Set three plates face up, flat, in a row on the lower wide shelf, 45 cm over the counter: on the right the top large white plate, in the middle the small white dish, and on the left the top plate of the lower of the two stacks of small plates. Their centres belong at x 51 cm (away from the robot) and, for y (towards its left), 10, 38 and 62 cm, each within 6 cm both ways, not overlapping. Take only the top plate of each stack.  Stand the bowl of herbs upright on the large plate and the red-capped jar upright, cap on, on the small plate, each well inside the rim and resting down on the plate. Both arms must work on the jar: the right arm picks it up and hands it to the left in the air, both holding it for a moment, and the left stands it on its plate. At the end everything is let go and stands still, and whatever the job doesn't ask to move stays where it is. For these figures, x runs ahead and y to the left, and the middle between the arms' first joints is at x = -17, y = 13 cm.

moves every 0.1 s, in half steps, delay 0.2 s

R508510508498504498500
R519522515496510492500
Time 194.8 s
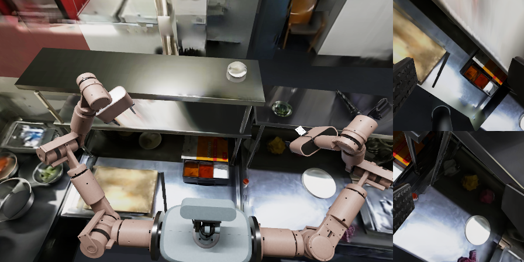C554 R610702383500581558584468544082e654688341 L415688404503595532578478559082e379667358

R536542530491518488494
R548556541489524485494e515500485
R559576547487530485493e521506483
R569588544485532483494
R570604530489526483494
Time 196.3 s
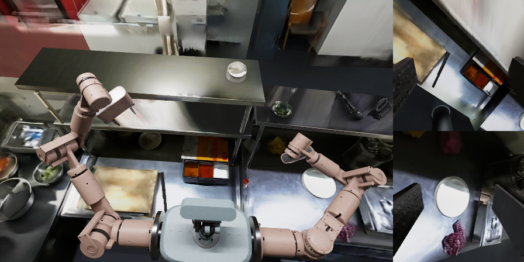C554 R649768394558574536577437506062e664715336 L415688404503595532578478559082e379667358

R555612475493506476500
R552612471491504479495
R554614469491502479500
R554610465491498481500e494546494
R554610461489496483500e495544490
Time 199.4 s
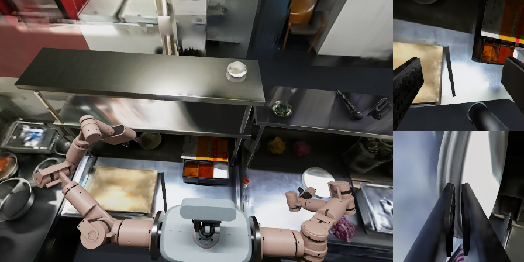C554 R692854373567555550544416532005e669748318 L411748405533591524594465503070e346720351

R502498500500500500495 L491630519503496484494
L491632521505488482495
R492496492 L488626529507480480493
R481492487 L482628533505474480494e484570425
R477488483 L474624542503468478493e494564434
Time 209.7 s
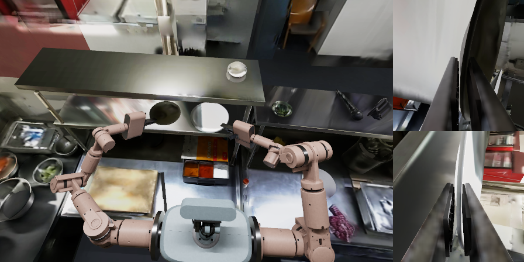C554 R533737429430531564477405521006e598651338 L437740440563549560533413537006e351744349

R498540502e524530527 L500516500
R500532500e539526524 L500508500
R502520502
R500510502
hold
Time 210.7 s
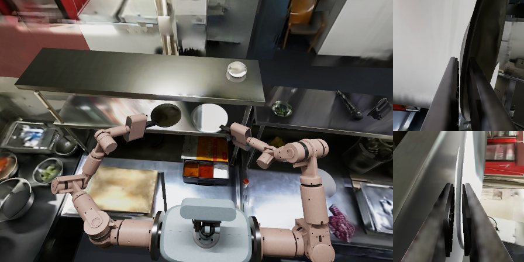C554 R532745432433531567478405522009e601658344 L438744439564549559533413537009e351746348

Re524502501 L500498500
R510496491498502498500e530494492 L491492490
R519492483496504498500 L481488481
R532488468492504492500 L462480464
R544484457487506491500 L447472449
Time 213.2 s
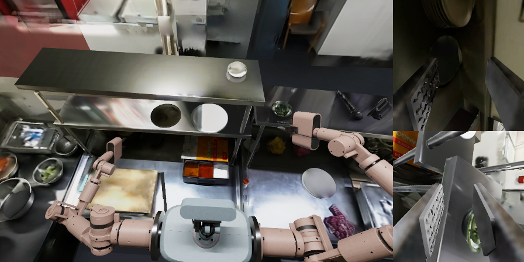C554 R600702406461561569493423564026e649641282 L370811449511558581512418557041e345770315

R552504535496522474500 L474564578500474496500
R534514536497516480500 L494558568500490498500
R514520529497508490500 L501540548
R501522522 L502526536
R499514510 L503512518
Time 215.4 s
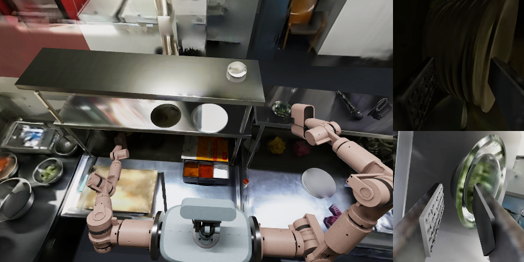C554 R613713426489567573489426566026e627633298 L357844480493557582495418557046e378773347

R500500500500500500492 L498500470
R500500500500500500492 L496502466
R500500500500500500492 L496502468
L496502468
R502482496498500500492 L497490486
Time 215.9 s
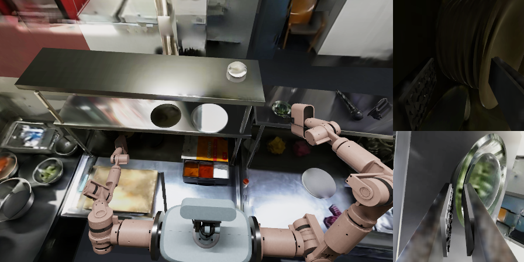C554 R613713426489567573490426566008e627633299 L359844474494557582495418557047e374777340

R501466490496500500492 L496480502
R501458488494500500492 L497474510
R501456488 L499472512
R500472494e496496492 L498482508
R500492500e492496498 L498494502
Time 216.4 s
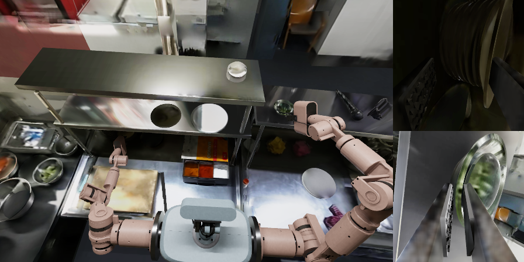C554 R615707424489570571489428569008e628633297 L358841472494558581496419558047e371778336

hold
hold
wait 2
R487496489 L500496504502500500495
R477494477 L498492508504500500495
R457490454 L499488512504500500492
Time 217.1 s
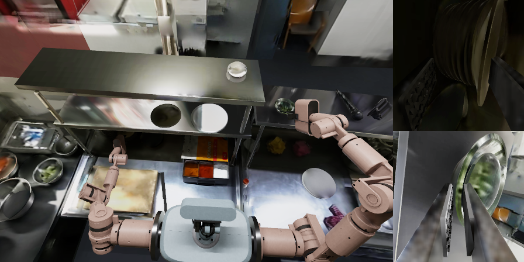C554 R614705423489570571489428569008e627632294 L358839473494558581496419558046e371778337

R440486437500498500492 L497486514504500500493
R423480422502496500492 L499488516506500500492
R415478413502496500492 L499492514506500502494
R407480415502492500492 L501498512504500502494
R399482418504490500492 L501498512504500500495
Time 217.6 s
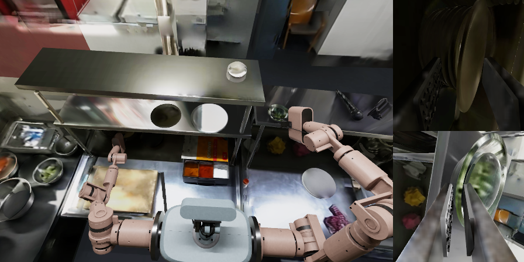C554 R600702408488570571489428569008e619628282 L356836476493554584495416554034e371777338

R390496436502486500492e438498441 L500498508
R383504451502482498492e440498463 L500500504
R382528477500482500492 L500500502502500500470
R383548495500482498492 L502500502502500500471
R389566517500484498492e427498554 L502500500500500500493
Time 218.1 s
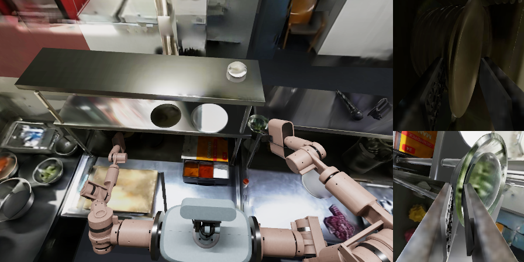C554 R571701392479568570481427566008e605627268 L356835478493552585495415552019e372776340

R398570532500486500492 L500500500500500500494
R407570556498490500492 L500500500500500500494
R414566571498492498492
R423562585 L502490494502500502494
R427556594 L505480486506500502494
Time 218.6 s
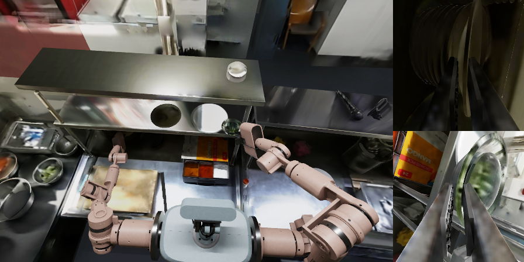C554 R544716400470568567473427563008e588628284 L356836478493552585495415552007e372777339

R434550600 L509466475508500502494
R438548600 L508458467510500501494
R445548593 L506464472508502502494
R451548583 L503478476506500502494
R464544562 L499488488
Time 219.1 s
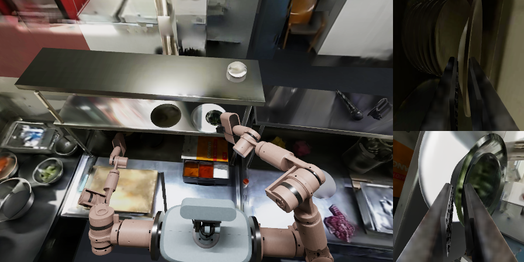C554 R526728425470568566474427563008e575638311 L360828473493546588496411546007e370781331

R474540542 L500502494
R487540521
R496542504
R500532500
R500524500
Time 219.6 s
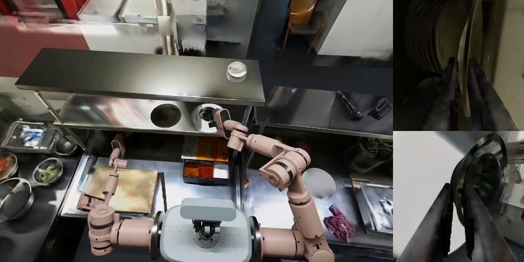C554 R519738437470569566473427563008e576648328 L359826471492545589496411545007e369783327

R500512500
R502504500
hold
hold
R500500498500500500514 L501488490500506500494
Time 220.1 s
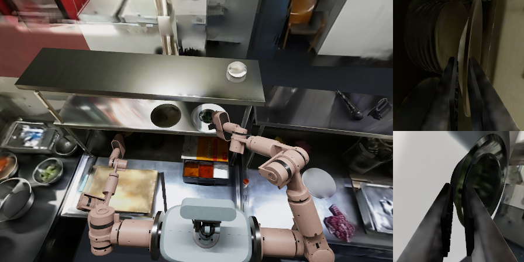C554 R519741437470569566473427563008e576649330 L359826471492545589496410544007e368783326

R500498500500500500514 L503478480502510500494
R500498500500500500507 L500458460504516502494
R500498500 L501444444504522504494
R505488488 L504430426506528502494
R511478475 L503420414506532502494
R525466454502494496500 L506418405504532502494
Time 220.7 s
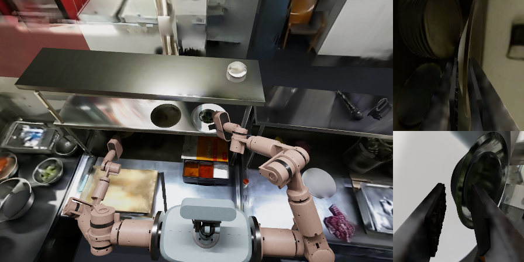C554 R519741437470569566472427563021e577649329 L362815462506541591503409541007e354776317

R536460436502488492500 L508418405502530502494
R550482429501472480507 L512422405500528502494
R558504428502458472507 L514422405498526500494
R558526434500456470507 L516420405498526500494
R557536445502454468505 L521420409498526498494
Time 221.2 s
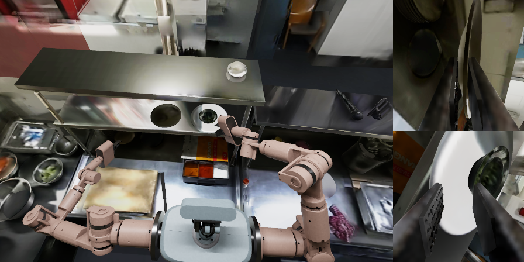C554 R528737422468572561453431556027e589641322 L367796438532539586517408536007e329751298

R555548455500452470507 L519416409498524496494
R556562461500452470506 L521416409500524498494
R554576467498452472507 L519412411500526498494
R553584473498452470505 L517410413500526498494
R553592479496452472506 L515404421502524498494
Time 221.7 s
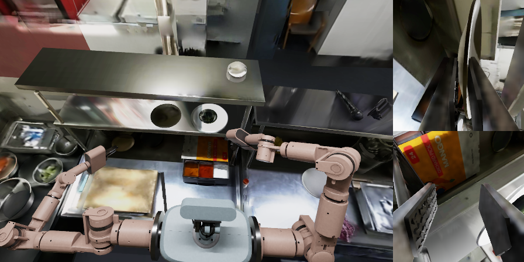C554 R543749410466581548415452522040e613645328 L374774413553539575525408531007e322733282

R553596481496450472505 L516400427502522498494
R551594479496450474506e535558542 L518396463504514498494
R551590477497448476505e532556536 L522390495506508496494
R551582475495448480506 L523402543508498496494
R551574473497446482500 L523418581508488496494
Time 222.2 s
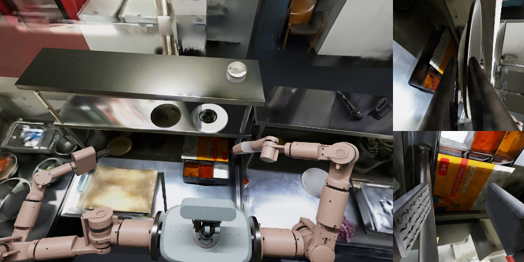C554 R557773404471590531406478475051e626659339 L379748398567537565528407525007e322726275

R552568471497446484505 L524438605510482495494
R552566469497446486500 L525454615510480497494
R552562467499446486500e529540508 L523478619508476500494
R552558465499446488500e522532507 L519492623506474500494
R550558465499444488506 L517510611504476500494
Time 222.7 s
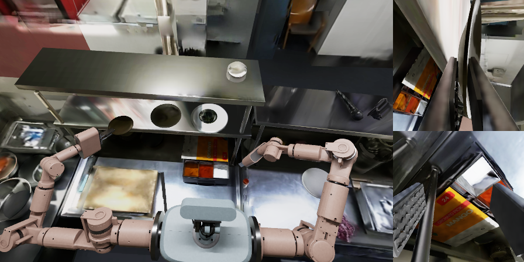C554 R570792396474595515429492430059e637674345 L383732421557531576519405524007e324737295

R552562465501444488506 L518518603504478500494
R546576467501444488506 L514534567502486500494
R544588469501446488500 L510546537502494502494
R523596477500466492500 L503548516
R501596490500486498500 L502544504
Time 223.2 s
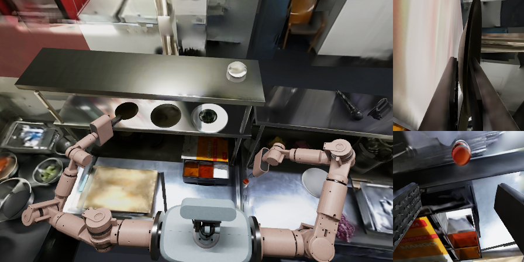C554 R583809387480598505476500403068e641684348 L387737445542528586514404524007e331747315

R492574494e470538528 L500534498
R492550494e471522520 L500524498
R494522500 L500512500
R498506500
hold
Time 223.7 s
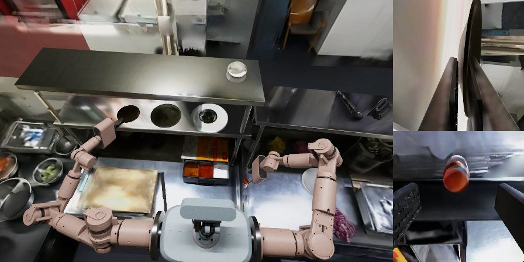C554 R584827385482598502488500401069e638695353 L387745446541528587513404525007e331750313

hold
hold
R498518502 L500498500500500500514
R498534502 L500496500500500500507
R496560502 L498496500
R494582504 L500496500
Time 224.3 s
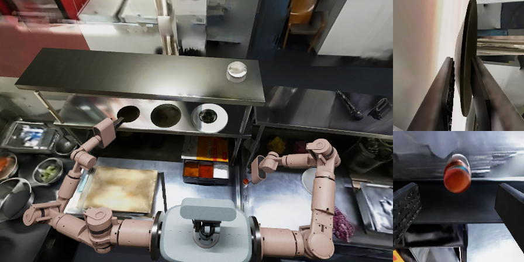C554 R583830386482598503488500401069e636697354 L387744446541527587513404524015e331750313

R492580500498500498494 L495496488
R492570498498500498494 L489496477
R492548496 L484494459
R494534496 L479492447500502502500
R496520498 L507478448498516506504
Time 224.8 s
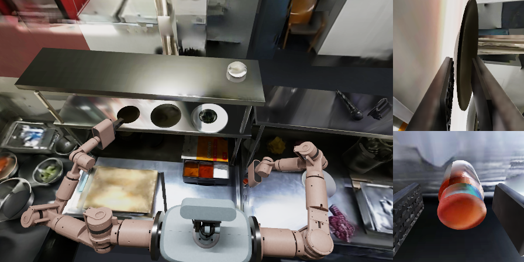C554 R582847387483598502487500401064e632710358 L386744443541528587514404524014e330748311

R498510500 L537464450496528508500
R498504500500500500460 L568444460498538508508
R498502500500500502460 L586440469499544510507
R500500500500500500460 L604444470505548512508
R500500502500500500460e490492503 L608460470509548516506
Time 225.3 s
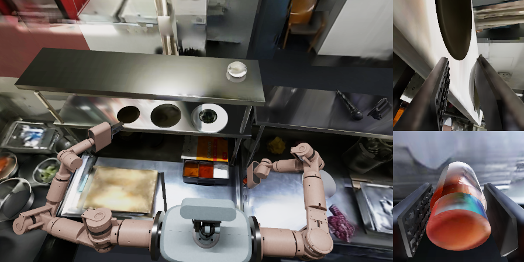C554 R581851387483598502487500401044e630714359 L394737430557534575527406521023e328744310

R500500500500500500460 L614476467515548517507e541506584
L616488465519546519505
R504484500 L616504461523544517506
R506470502 L612512461527544514505
R512440501 L608520462527542514505
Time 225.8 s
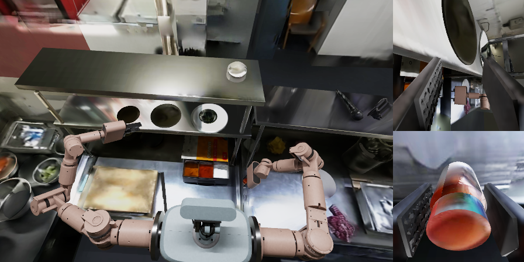C554 R581851386482598502487500401044e630712359 L422730422578537550546412493036e337745331

R516416501 L608524462529540514500
R516392503 L608528462531538512505
R516374503502504500490 L608532460531538510500
R498370502502514500490 L606536460533538508506
R482372499502520500490 L604536460535536508505
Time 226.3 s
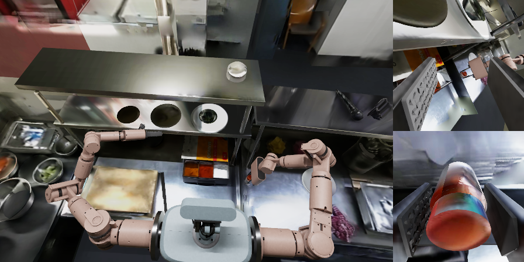C554 R585831386483599502487500401044e634697355 L450736412588537529547427451045e348749342

R446386503502532502490e451392477 L604542458537532508506
R420400505502544500490e415396485 L602544456538532506505
R406414509502548498490 L596550456538528506507
R399420514502550500490 L595554454540526506505e557548509
R395426514502552500490 L593560454542524504507e556556499
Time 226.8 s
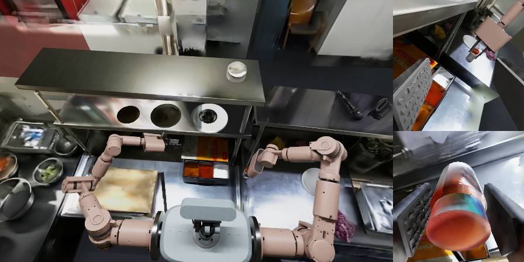C554 R573802386484598507456499410044e626672348 L476746402592537514531455416056e360756349

R393428516502552498490e374442473 L591564455542520504506
R391430516500552498490e374454471 L592564461538516504507
R393432516500554500490 L592560467534514502505
R403438514502548500490 L585548479522510501500
R414446511502542498490 L576536490508506502500
